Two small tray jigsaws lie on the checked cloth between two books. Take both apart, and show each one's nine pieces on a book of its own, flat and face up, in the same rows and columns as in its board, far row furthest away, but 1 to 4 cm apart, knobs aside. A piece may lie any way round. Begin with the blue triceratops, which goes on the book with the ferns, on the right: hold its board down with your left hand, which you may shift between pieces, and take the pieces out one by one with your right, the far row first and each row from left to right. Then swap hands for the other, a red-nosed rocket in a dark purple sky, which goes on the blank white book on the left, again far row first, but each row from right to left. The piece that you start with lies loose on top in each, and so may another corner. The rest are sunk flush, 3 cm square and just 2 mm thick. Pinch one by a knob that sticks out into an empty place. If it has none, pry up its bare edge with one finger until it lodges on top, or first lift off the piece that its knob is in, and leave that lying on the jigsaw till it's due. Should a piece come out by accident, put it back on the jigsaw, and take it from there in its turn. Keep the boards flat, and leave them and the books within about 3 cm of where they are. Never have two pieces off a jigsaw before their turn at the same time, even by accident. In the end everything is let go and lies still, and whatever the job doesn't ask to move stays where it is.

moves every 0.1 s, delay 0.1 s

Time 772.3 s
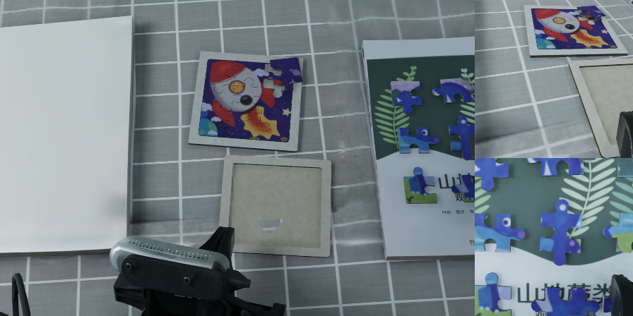C564 R565669332497595531600502504007 L494667312528540587596488475000

R509507502 L501497501
R505509501500500500500
R502511499498501500500
R501512498
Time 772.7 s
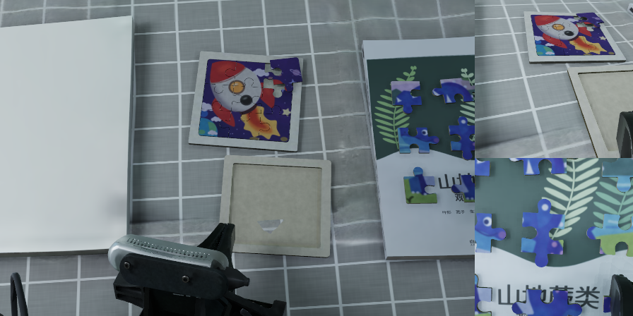C564 R567670332497595531600502505007 L494667312528539588596488475000

R501513498497501500500
R501511499
R501508500
R501505501
